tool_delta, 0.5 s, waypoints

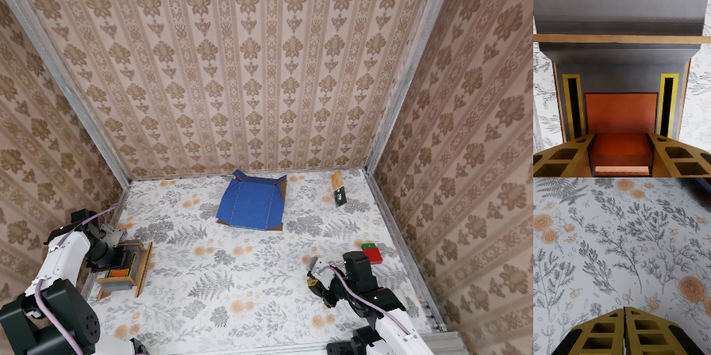R 131 789 282, -65 66 39, 51 -1 86, 0. L -479 776 333, -2 99 12, 99 1 10, 36. Camera 896, -1 74 67, 100 1 0

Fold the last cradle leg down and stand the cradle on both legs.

R515497497504506497500 L509499518498505502464
